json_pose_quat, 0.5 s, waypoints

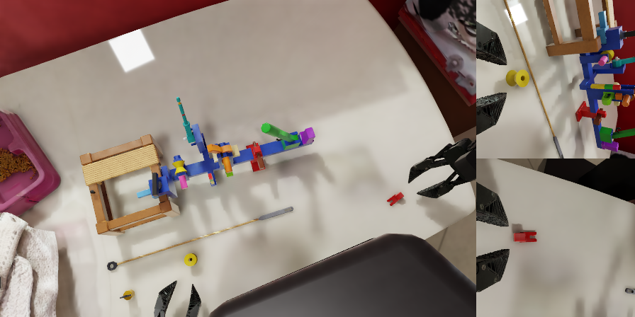R 159 -448 55, -14 48 -87, 96 27 -1, 31. L 124 183 48, 75 -45 -48, -51 -86 1, 38. Camera 168 29 942, 23 -8 -97, -33 -94 0
{"right": {"position": [0.159, -0.448, 0.055], "rotation": [0.208, -0.586, -0.768, -0.154], "gripper": 0.031}, "left": {"position": [0.124, 0.183, 0.048], "rotation": [0.136, 0.831, -0.224, 0.491], "gripper": 0.038}}

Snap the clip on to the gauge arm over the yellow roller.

{"left": {"position": [0.177, 0.151, 0.009], "rotation": [0.146, 0.801, -0.216, 0.539], "gripper": 0.039}}
